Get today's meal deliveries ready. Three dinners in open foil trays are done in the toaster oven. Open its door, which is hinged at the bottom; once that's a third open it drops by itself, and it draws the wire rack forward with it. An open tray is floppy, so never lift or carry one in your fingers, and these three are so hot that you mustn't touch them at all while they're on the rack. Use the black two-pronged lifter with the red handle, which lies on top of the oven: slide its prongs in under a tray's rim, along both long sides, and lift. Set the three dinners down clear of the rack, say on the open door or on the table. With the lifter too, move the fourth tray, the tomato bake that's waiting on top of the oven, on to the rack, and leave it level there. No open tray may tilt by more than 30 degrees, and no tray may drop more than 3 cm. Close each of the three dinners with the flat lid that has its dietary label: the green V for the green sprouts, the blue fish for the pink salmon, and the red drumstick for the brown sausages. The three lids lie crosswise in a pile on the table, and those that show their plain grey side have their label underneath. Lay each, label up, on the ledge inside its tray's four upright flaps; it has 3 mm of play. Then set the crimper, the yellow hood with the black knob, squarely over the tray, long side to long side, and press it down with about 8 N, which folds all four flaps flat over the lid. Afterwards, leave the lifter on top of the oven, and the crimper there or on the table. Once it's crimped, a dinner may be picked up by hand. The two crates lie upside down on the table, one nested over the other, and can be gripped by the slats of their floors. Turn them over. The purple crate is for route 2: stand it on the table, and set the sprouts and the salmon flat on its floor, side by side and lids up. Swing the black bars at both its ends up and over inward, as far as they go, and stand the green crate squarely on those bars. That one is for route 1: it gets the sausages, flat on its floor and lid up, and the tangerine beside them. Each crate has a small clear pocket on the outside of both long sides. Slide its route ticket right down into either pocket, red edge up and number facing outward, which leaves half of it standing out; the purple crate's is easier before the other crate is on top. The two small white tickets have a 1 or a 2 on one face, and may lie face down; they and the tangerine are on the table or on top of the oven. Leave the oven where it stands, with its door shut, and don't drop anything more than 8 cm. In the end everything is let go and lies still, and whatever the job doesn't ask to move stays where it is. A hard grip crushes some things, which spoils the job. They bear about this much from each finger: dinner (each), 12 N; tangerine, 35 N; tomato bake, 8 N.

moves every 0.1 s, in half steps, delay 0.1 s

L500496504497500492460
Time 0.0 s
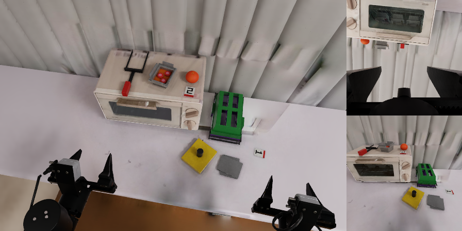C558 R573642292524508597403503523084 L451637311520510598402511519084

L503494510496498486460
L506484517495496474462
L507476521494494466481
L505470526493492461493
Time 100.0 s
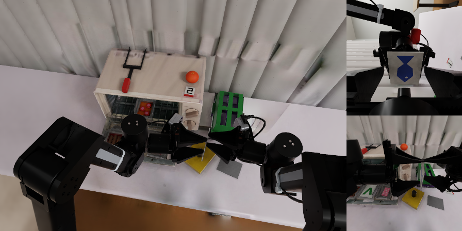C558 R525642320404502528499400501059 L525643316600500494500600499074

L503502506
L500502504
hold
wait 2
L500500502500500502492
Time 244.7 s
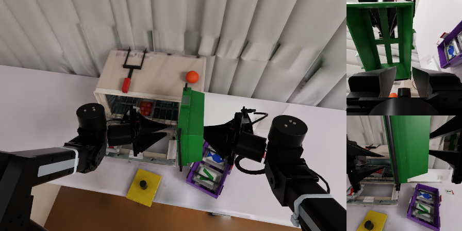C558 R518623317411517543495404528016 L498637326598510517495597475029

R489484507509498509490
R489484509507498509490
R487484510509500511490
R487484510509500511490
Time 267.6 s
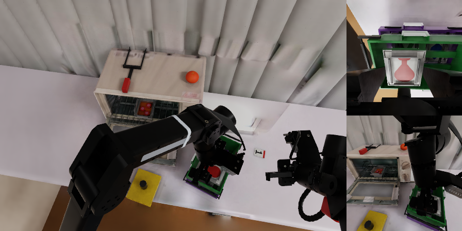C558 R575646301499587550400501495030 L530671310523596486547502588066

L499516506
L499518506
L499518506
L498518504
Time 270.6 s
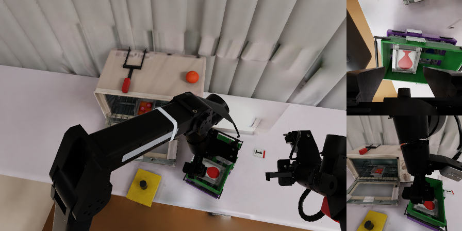C558 R575646301499587550400501495030 L523660313524596490532502595069

L451490530503454494500
L451490530503456494500
R486498516500498500537 L449490532503456494500
R472494534502496500537 L449490530503454496500
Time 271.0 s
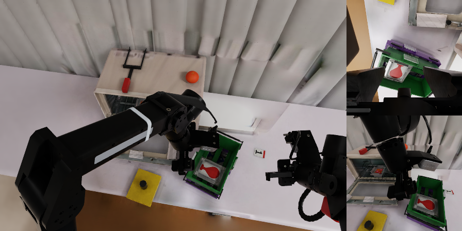C558 R575646301499587550400501495036 L513659318529596498504500600069

R462488551504496502523 L457490527503460496500
R457486560506496501505 L463492525503466496500
R457486562506498501500 L466492522503470496500
R457486562506498501500 L466492522503470496500
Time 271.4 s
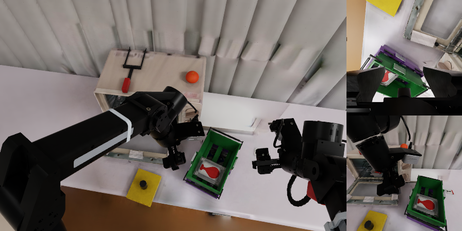C558 R567645310496586550400501490065 L504659322529595506479500598069

R457486562506498501500 L466492522503470496500
R455486562506498501500 L464492522503470496500
R473490542 L478492517503480496500
R471490542506498501500 L480492517504480498500
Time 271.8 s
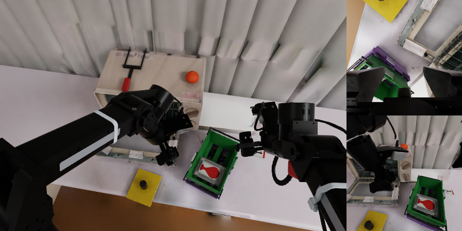C558 R557643321493585553401500487065 L496658325529595513461500592069

R464488553 L474494519504476498500
R453486564506496501500 L464492522503472496500
R473492542 L478492517503480496500
R473492540504498500500 L478492517504480498500
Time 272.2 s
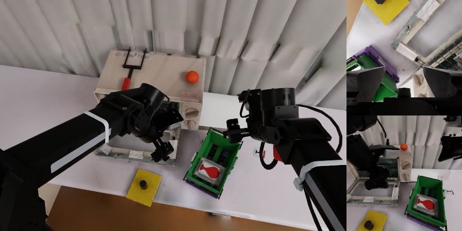C558 R551642329492584554401500485065 L491658327528595516449500586069

R464490551504498500500 L472494517504476498500
R453488560506496501500 L462492523506472497500
R471492540 L478492517506480497500
R473492542504498500500 L478492519504480498500
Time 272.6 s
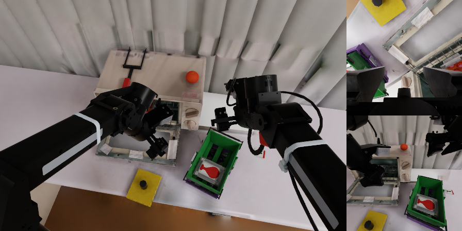C558 R543640339489582556402500482065 L485657330526594522436500577069

R464490553504498500500 L472492519504476498500
R453492560504496500500 L462492523504472498500
R470496536 L478492517504482498500
R472498536502498500500 L476496515506480497500
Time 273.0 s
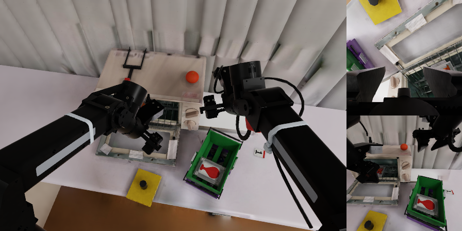C558 R537639348488581558402501479065 L480657332524594525427501568069

R467494548502498500500 L467498514507476495500
R455494560504496502500 L460498517507470495500
R470498536 L476494515506480497500
R472498536502498500500 L472512499511484495500
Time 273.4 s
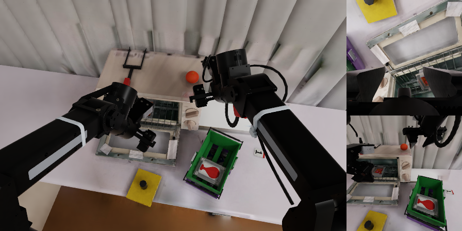C558 R530638356486579560403500476065 L474658333521593529418501557069

R466494550502498500500 L458530485517482494500
R457496558502496500500 L452538484519478492500
R463502543 L455536491523480491500
R474502531500498500500 L457538491525480491500
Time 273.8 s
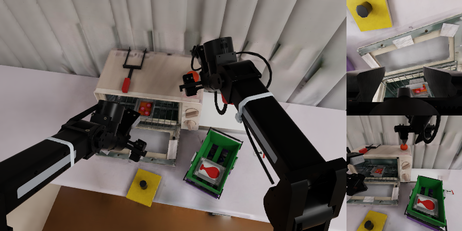C558 R522636366484578561404501474065 L466666328520591537411501546069

R481502528 L457538491525482491500
R486504520 L472520499521488493500
R495506509 L472520501521488493460
R500506502 L463530496523486493460
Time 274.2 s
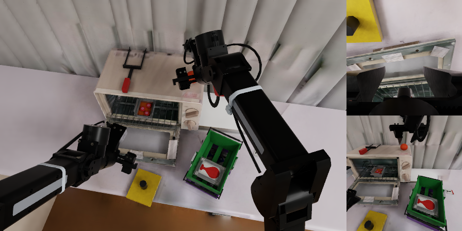C558 R519635370483577561404501473065 L458674324519586548407500537063

R502506502 L454540489523482493460
R502506502 L470520500521488493463
R502506504 L473516507523488493476
R502506502 L471522508524488495494
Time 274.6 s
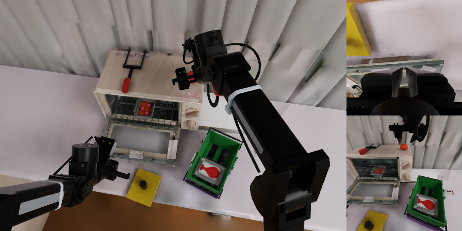C558 R518635370483577561404501473065 L451683320517580557404500527003

R502504502 L470524504522488495500
L477510511522490495500
L481504512520492498500
L485502512518492498500
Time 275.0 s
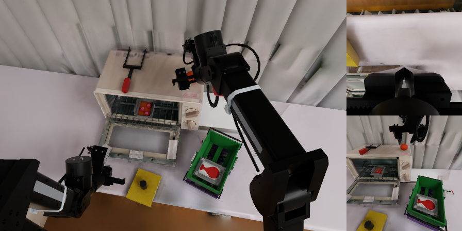C558 R519636370484578561404501473065 L446690319514575564402501520000

L487500512516494498500
L489498511514496498500
L491498509512496499500
L491500507512496499500
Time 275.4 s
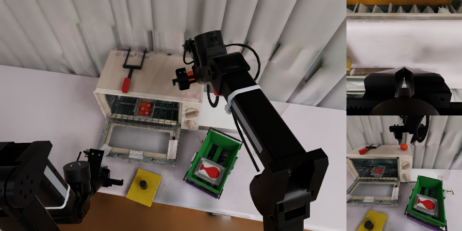C558 R519636371484578561404501473065 L443692319512572569401501516000

L491500507512496499500
L491498507510496499500
L495492507510498499500
L499490506508500499500
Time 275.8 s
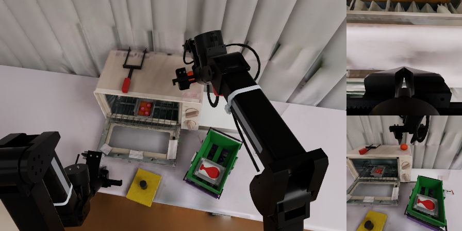C558 R519636371484578561404501473065 L441694320511569572401501514000

L500490504
L500490502
L500492502
L500492502
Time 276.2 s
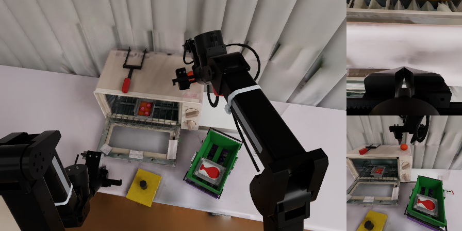C558 R519636371484578561404501473065 L441693320511568573401501514000

L500494502
L500496500
hold
hold
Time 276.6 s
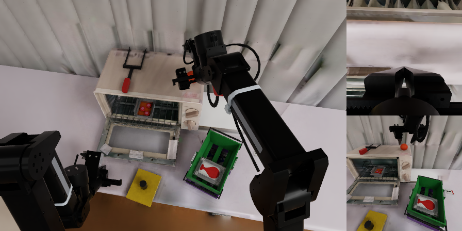C558 R519636371484578561404501473065 L441693321511567574401501514000

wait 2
R497510506
R495520513
R495518511
R495514513
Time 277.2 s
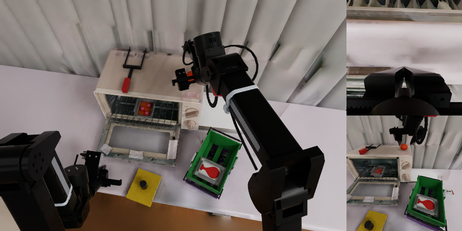C558 R518639372484578560404501473065 L441693321511567574401501514000

R495510513
R495512513
R495510511
R497508510
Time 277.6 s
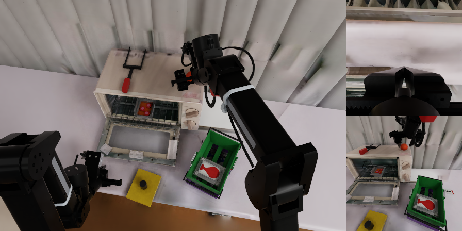C558 R518641374484578560404501473065 L441693321511567574401501514000

R495510511
R495512511
R497508508
R498502504502500502469
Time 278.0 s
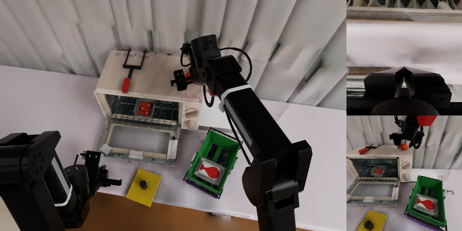C558 R517643376484578560404501473065 L441693321511567574401501514000

R498498502502500502469
R498498500502500500481
R498498498502498500495
hold
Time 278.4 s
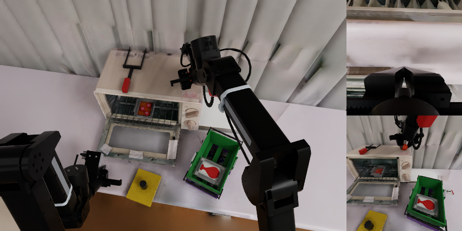C558 R517644376484577561404501473038 L441693321511567574401501514000

hold
hold
R498498500500500500507
hold
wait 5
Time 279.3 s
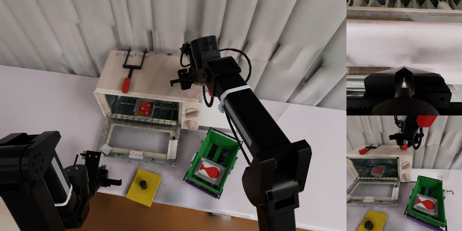C558 R517643376483577561404501473038 L441693321511567574401501514000

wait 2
R502482498
R502460496
R508448465494508501500
R514452434488516501500
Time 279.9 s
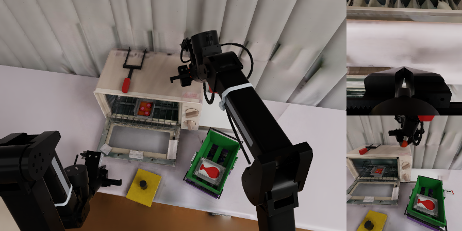C558 R517639375484577562403501474038 L441693321511567574401501514000

R518474417484520502500
R519492419486522504500
R519508423484522504500
R523512427486524502500
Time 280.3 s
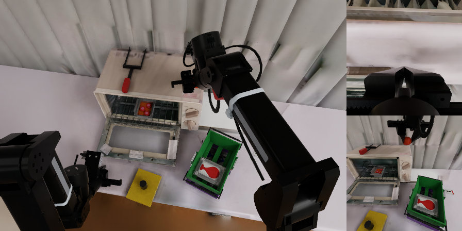C558 R520634361490582556401498485038 L441693321511567574401501514000

R526514428486524502500
R526518430486524502500
R528526432486524502500
R532530434488526501500
